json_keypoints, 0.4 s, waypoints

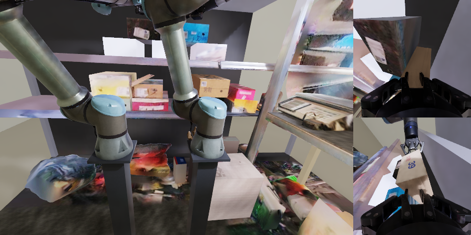R 424 -134 253, 61 74 -27, 40 0 92, 38. L 434 82 259, 76 -60 -24, 31 0 95, 37. Camera -565 -1 -2, 93 -10 -36, -8 -100 5
{"right": {"points": [350.9, -223.7, 284.4, 412.9, -134.4, 226.0, 436.1, -134.5, 279.2]}, "left": {"points": [343.4, 154.3, 288.2, 443.1, 81.8, 286.3, 425.7, 81.7, 231.9]}}

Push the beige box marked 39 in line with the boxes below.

{"right": {"points": [352.8, -212.5, 282.8, 416.8, -123.2, 226.5, 439.5, -124.7, 279.8]}, "left": {"points": [346.7, 143.6, 286.9, 447.2, 72.0, 286.9, 429.3, 70.4, 231.7]}}
